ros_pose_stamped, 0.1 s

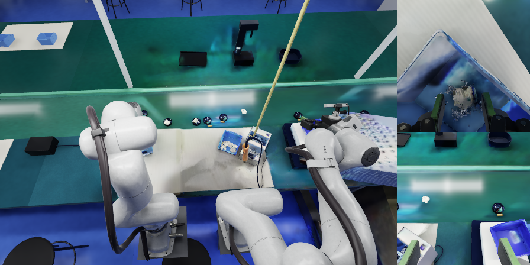R 352 -546 390, 84 1 -55, 1 -100 0, 86. L 452 323 39, -10 7 -99, 58 81 0, 44. Camera -178 6 1176, 52 -3 -85, -6 -100 0
right_pose: {position: {x: 0.3520, y: -0.5465, z: 0.3899}, orientation: {x: -0.880, y: -0.005, z: -0.476, w: 0.002}}
right_gripper: {position: 0.0856}
left_pose: {position: {x: 0.4523, y: 0.3230, z: 0.0388}, orientation: {x: -0.304, y: -0.951, z: -0.020, w: 0.057}}
left_gripper: {position: 0.0440}

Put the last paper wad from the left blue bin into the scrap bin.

left_pose: {position: {x: 0.4552, y: 0.3225, z: 0.0349}, orientation: {x: -0.305, y: -0.951, z: -0.014, w: 0.056}}
left_gripper: {position: 0.0437}
